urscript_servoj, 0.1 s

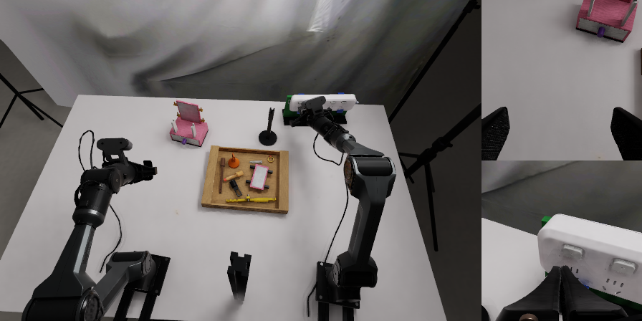R joints 1 125 -80 -53 -24 41, 590 -205 129, 83 37 -42, 41 -91 1, 0. L joints 12 58 -42 0 42 -1, 256 325 227, 62 6 -78, 10 -100 0, 84. Camera -119 -6 930, 51 2 -86, 5 -100 0
servoj([0.0138, 2.1754, -1.3960, -0.9314, -0.4256, 0.7111]) # right
rq_move(255) # right
servoj([0.2052, 1.0146, -0.7358, 0.0046, 0.7341, -0.0129]) # left
rq_move(41) # left

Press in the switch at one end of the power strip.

servoj([0.0148, 2.1716, -1.3955, -0.9087, -0.4240, 0.6973]) # right
